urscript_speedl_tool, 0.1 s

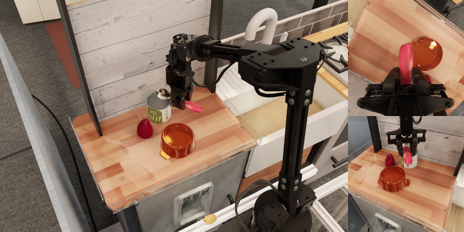R 20 575 540, 0 100 0, -50 0 -86, 20. Camera 682, 0 76 65, 100 0 0

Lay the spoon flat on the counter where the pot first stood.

speedl(in_tool([0.061, -0.156, 0.140, -0.03, 0.03, -0.08]), a=5)
rq_move(255)
